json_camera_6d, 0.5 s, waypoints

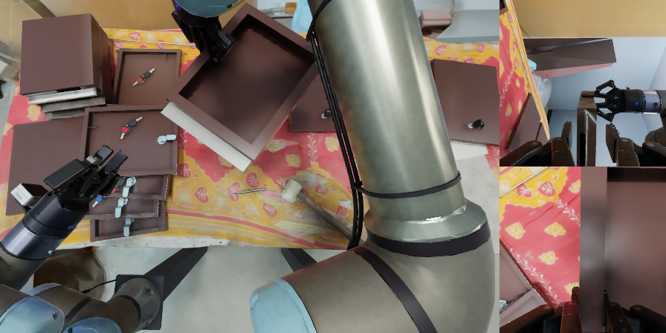R -89 -246 451, -1 18 98, 81 58 -10, 23. L -280 -23 407, 59 -79 18, 2 -21 -98, 40. Camera 730, 0 -19 -98
{"right": {"position": [-0.089, -0.246, 0.451], "rotation": [0.587, -0.795, 0.154, 0.810, 0.578, -0.103], "gripper": 0.023}, "left": {"position": [-0.280, -0.023, 0.407], "rotation": [-0.805, -0.584, 0.108, 0.019, -0.207, -0.978], "gripper": 0.040}}

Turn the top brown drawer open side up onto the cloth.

{"right": {"position": [-0.089, -0.246, 0.451], "rotation": [0.587, -0.795, 0.153, 0.810, 0.578, -0.102], "gripper": 0.000}, "left": {"position": [-0.302, -0.005, 0.406], "rotation": [-0.804, -0.584, 0.106, 0.022, -0.209, -0.978], "gripper": 0.040}}
